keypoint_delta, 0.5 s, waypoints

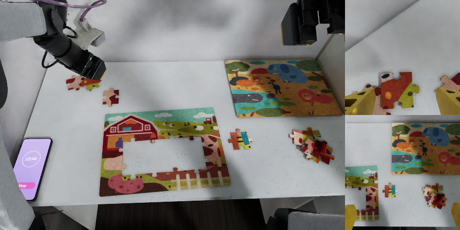R 248 250 326, -3 87 49, 100 -1 7, 94. L -226 514 504, 23 91 35, 86 -2 -51, 61. Camera 571, 2 83 56, 100 -2 0

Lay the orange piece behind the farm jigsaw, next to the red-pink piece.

R500500500 L495500504499501505490496506
